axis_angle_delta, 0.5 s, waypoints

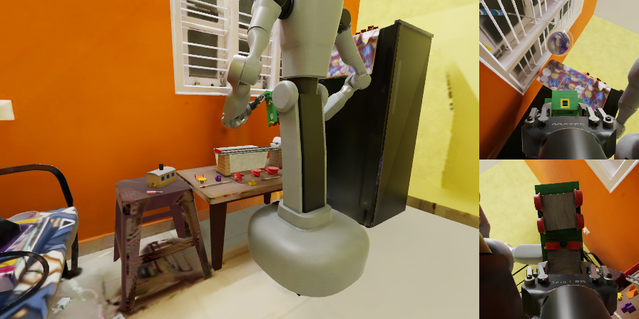R 180 -3 372, 12 98 17, 83 0 -56, 60. L 247 22 488, 20 -90 39, -87 3 50, 48. Camera -814 885 450, 81 -53 -25, -54 -84 1

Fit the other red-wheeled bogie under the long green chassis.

right position: -0.1 0.0 -0.1; rotation: 0.16 0.97 0.16 20.4; gripper: 1.9
left position: 0.0 0.0 0.0; rotation: 0.66 0.18 -0.73 0.1; gripper: 0.3
